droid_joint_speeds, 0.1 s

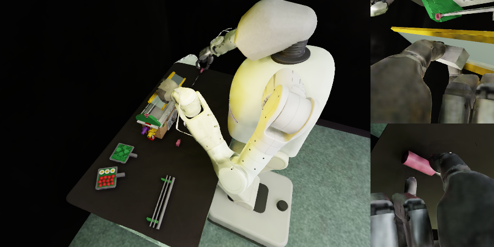R joints 75 -62 -25 46 -89 -15 27, 457 -543 25, 5 15 -99, -99 11 -4, 31, tips -33 -77 200, -29 -112 199, -15 -76 100, 4 -80 92, 22 -87 79. L joints 22 -25 69 120 -127 32 -19, 462 28 269, 26 -65 -71, 95 5 31, 12, tips -30 94 190, -30 113 190, -12 79 98, 5 80 91, 24 86 80. Camera 148 690 863, 22 -61 -76, -94 -34 0

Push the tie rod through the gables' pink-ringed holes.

[-0.05, 0.04, 0.00, -0.06, 0.03, -0.03, 0.01, 0.65, 0.000, 0.000, 0.000, 0.000, 0.000, 0.000, 0.000, 0.000, 0.000, 0.000, 0.000, 0.000, 0.000, 0.000, 0.000, 0.00, 0.00, 0.00, 0.00, 0.00, 0.00, 0.00, 1.00, 0.000, 0.000, 0.000, 0.000, 0.000, 0.000, 0.000, 0.000, 0.000, 0.000, 0.000, 0.000, 0.000, 0.000, 0.000]
